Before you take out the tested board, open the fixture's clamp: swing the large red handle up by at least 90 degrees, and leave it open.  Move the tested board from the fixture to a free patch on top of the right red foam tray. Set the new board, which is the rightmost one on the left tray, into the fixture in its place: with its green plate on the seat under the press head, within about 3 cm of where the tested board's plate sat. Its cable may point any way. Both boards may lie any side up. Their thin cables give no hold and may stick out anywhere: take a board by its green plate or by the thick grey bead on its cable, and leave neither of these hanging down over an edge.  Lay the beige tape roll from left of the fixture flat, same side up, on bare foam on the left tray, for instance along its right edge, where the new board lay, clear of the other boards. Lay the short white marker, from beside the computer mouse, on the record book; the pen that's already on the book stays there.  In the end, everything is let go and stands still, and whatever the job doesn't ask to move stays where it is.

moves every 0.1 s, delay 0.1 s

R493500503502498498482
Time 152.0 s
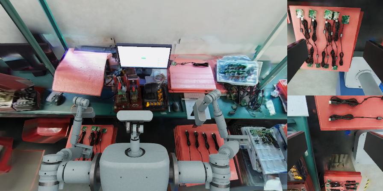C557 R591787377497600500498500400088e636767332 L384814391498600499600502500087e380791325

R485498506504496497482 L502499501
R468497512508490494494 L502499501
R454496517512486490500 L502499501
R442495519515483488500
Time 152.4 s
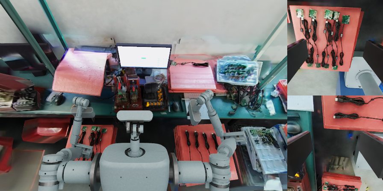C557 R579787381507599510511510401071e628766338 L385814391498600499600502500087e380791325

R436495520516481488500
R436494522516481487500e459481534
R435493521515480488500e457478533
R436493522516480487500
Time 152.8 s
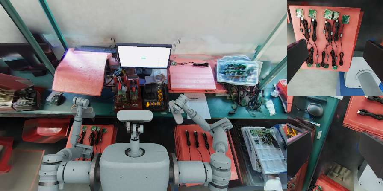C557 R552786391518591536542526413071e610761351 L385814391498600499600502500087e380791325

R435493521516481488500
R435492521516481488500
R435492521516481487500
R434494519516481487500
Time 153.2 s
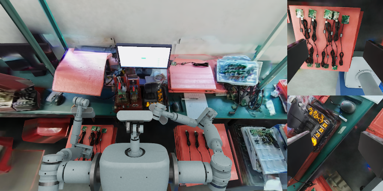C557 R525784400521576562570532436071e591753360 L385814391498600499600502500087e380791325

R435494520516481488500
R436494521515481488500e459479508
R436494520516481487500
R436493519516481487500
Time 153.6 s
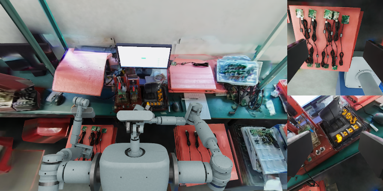C557 R497783410513556582590528467071e573746364 L385814391498600499600502500087e380791325

R436493519516482487500
R436493519516482488500
R435494519515481488500
R441494517514483489500
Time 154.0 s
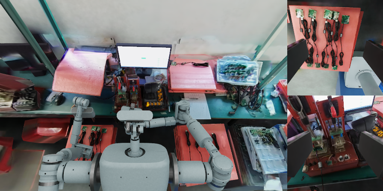C557 R469781420496535594599513500071e558742363 L385814391498600499600502500087e380791325

R447494516513485490500e478504491
R462495511509489493500e487510491
R478497505505494496500
R489497502503497498500
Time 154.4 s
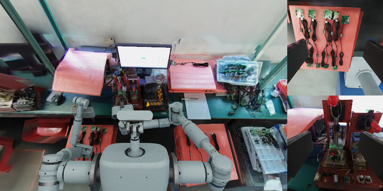C557 R453780425483523596599500517071e551742360 L385814391498600499600502500087e380791325

R497497501
R499497500
R499497499
R499497500
R499497500
hold
R499497507500500500460
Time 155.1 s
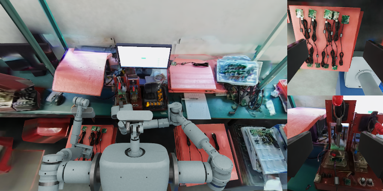C557 R452780425483522596598499518071e550741360 L385814391498600499600502500087e380791325

R498496515500500500460
R498495525500500500460
R497493532500500500465e501505498
R498491531501501500479e500507497
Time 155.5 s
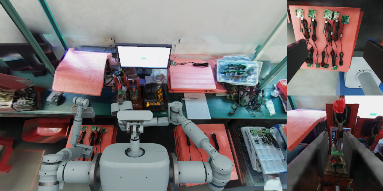C557 R449776435481521596598499520001e550740361 L385814391498600499600502500087e380791325

R499492526
R499488513
R500484502
R500480495
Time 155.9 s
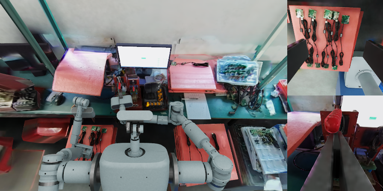C557 R451774441483522596598499517000e550740361 L385814391498600499600502500087e380791325

R500476492e506501502
R500471495e506500502
R501470497
R500468503
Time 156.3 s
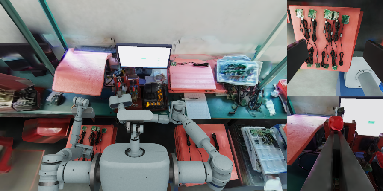C557 R450762439483522596598499518000e551737362 L385814391498600499600502500087e380791325

R499468508
R498470513
R498472517
R498476522e499492502
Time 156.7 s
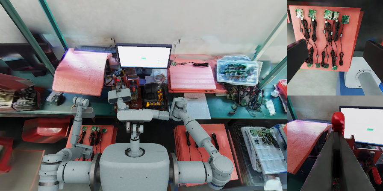C557 R449749443482522596598500518000e551732364 L385814391498600499600502500087e380791325

R498480525e497493501
R499488522
R499492518
R500496509
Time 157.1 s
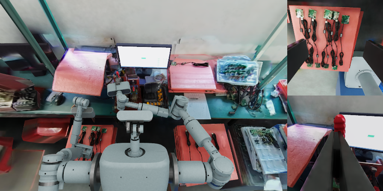C557 R448743453482521596598500519000e549728364 L385814391498600499600502500087e380791325

R500499502
hold
hold
R501501494498500500534
R502502487497499500534
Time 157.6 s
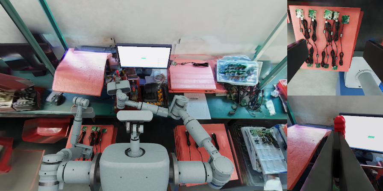C557 R449743453483522596598499518014e549728364 L385814391498600499600502500087e380791325

R503505472496499499520
R504509458493499498500
R504521454491499498500
R505531452489499498500
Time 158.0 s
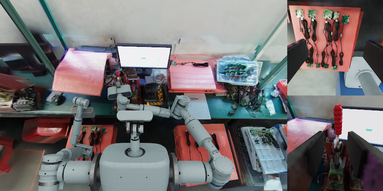C557 R450747437482531593598499519034e552731365 L385814391498600499600502500087e380791325

R504543460488498497500
R504552472489498497500
R505558481490499498500
R504560486490499498500
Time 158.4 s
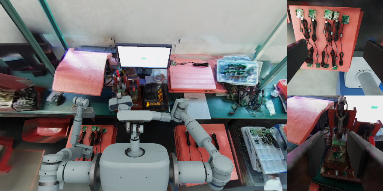C557 R452768423481547586598499522034e553739362 L385814391498600499600502500087e380791325

R504561491489499498500
R503562494489499498500
R503562499490499497500
R503562503490499497500
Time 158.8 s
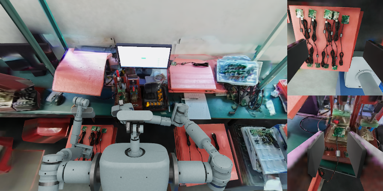C557 R453795421482561577597500524034e555748359 L385814391498600499600502500087e380791325

R503554507491499498500e498520488
R503548510492500498500e496517489
R501533506495500499500
R501519504497500499500
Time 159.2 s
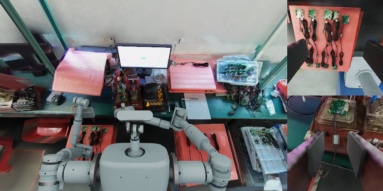C557 R455816425483570570597499524034e554754355 L385814391498600499600502500087e380791325

R500508502
hold
hold
hold
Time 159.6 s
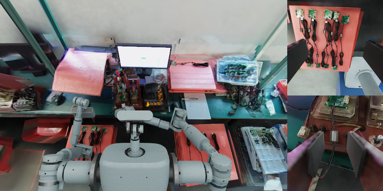C557 R455818425484571568597499524034e553755354 L385814391498600499600502500087e380791325

R498504505500499500500
R496507511500498500500
R496509513500497500500
R497511514501496500500
R497510510
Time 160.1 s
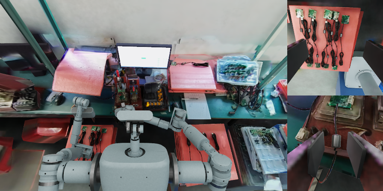C557 R453822430480570568596499529034e552755354 L385814391498600499600502500087e380791325

R499508507
R499505504
R500504502
Re499505496
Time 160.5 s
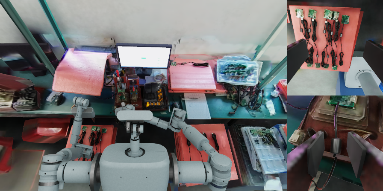C557 R452825432479571568596500530034e551755353 L385814391498600499600502500087e380791325

Re499504497
hold
hold
hold
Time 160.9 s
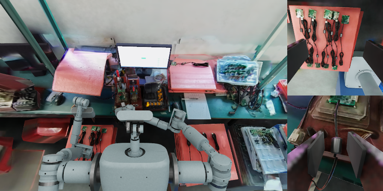C557 R452825432479571567596500530034e551756353 L385814391498600499600502500087e380791325

R500500500500500500466
R500500500500500500466
R500500500500500500484
R500500500500500500484
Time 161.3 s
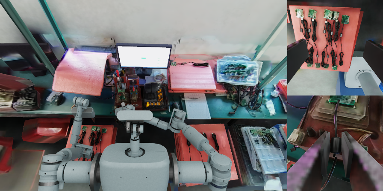C557 R452825432480571568596499530016e552756353 L385814391498600499600502500087e380791325

R500500500500500500484
hold
R500494498
R501488496
R505489484
R508492473
R515493459
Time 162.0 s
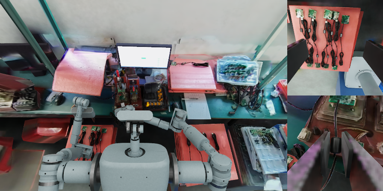C557 R453820425479571568595499530016e556757354 L385814391498600499600502500087e380791325

R523495448
R538498455499501500490
R552500465498503500490
R558500473499503500490e552513497
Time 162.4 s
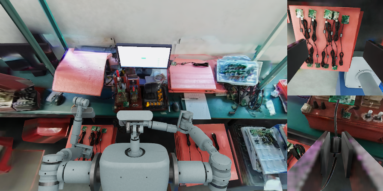C557 R469819405481572567596500527016e572762353 L385814391498600499600502500087e380791325

R560501478499502500490e554511496
R564504480498503499490
R564503481498503499490
R563502481499503500490
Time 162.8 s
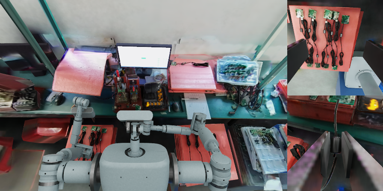C557 R495819396484573567597500524016e595765351 L385814391498600499600502500087e380791325

R564503482499504500490
R565505483499504499490
R566505484499503499490
R566506486498503500490
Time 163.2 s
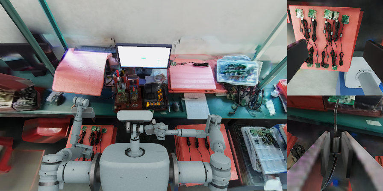C557 R522820388487574566598500519016e619762346 L385814391498600499600502500087e380791325

R567506487498504499490
R568506488499504499490e557470480
R567507489499503499490e556459481
R569507490499503498490
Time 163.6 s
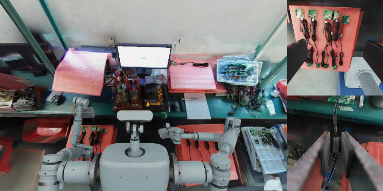C557 R549823381490576564599501515016e642749338 L385814391498600499600502500087e380791325

R568506492499504499490
R568507492499503499490
R568507492499503498490
R567507490498504499490e538462458
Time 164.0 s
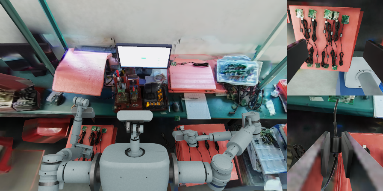C557 R577827377493577563599501510016e660726330 L385814391498600499600502500087e380791325

R568506492499504499490
R569506492499504499490
R569507491499504499490
R568506491499504499490
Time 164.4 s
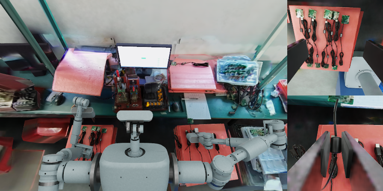C557 R604829373495578562600501506016e673712309 L385814391498600499600502500087e380791325

R569506490498504499490
R568506491499505499490
R568507492499505499490
R567508491499504499490
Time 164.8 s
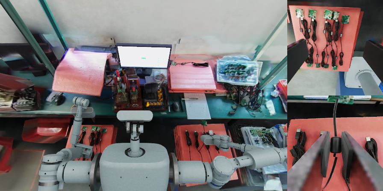C557 R632832369499580560600500501016e678703288 L385814391498600499600502500087e380791325

R567509492499504499490
R564518491499504500490
R561525491499503500490
R546536492
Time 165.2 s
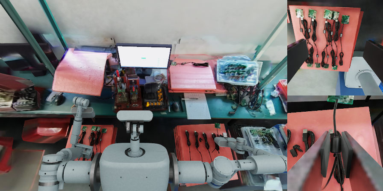C557 R660839365502580559600501496016e679701280 L385814391498600499600502500087e380791325

R529544494
R514537494
R506526494
R502517497
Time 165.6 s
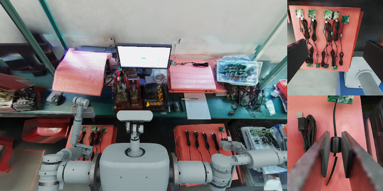C557 R669854363503581559600500495016e679707287 L385814391498600499600502500087e380791325

R501512498
R500507499
R500504500
hold
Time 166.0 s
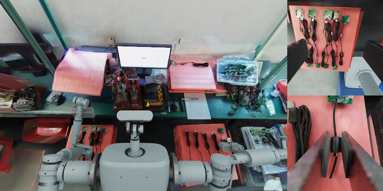C557 R669857363503581559600500496016e678710290 L385814391498600499600502500087e380791325

hold
hold
hold
R500500500500500500519
R500500500500500500519
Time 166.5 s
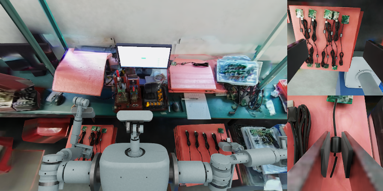C557 R669857363503581559600500496024e678710290 L385814391498600499600502500087e380791325

R500500500500500500510
hold
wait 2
R499493499
R498485500499500500500
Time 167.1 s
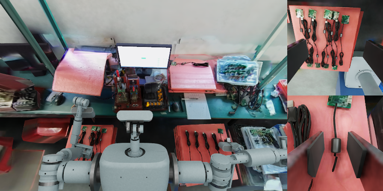C557 R668857363502581559600500497034e678709289 L385814391498600499600502500087e380791325

R496472502497501500500
R496475503
R497472506499502500500
R497475504
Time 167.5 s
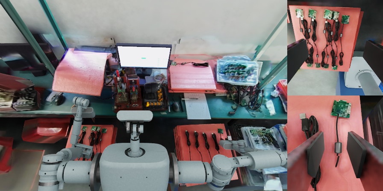C557 R667847361504584554600499496034e679701286 L385814391498600499600502500087e380791325

R485470510498501502500
R486474511497500501500
R483464514496501500500
R464462528495500500500
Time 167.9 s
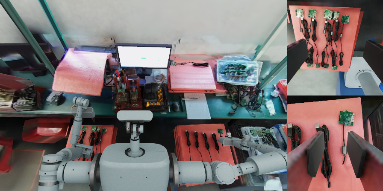C557 R661835364503587550600500493034e676690292 L385814391498600499600502500087e380791325

R453471534493499500500
R448484537493499499500
R446493536494500500500
R444496535494499500500
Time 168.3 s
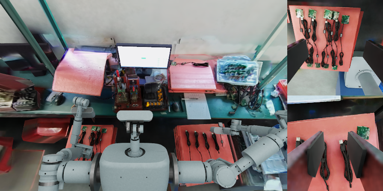C557 R640826381503591542600500492034e664676319 L385814391498600499600502500087e380791325

R445497535494499500500
R445498536494499500500
R446497536494499500500
R446497536494500500500e439492545
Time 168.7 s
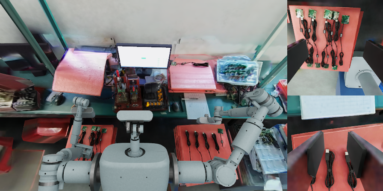C557 R616825396502594533600501491034e642672345 L385814391498600499600502500087e380791325

R446497537494499499500e453502532
R445497536494501500500
R446497536495502501500
R444497536495500501500
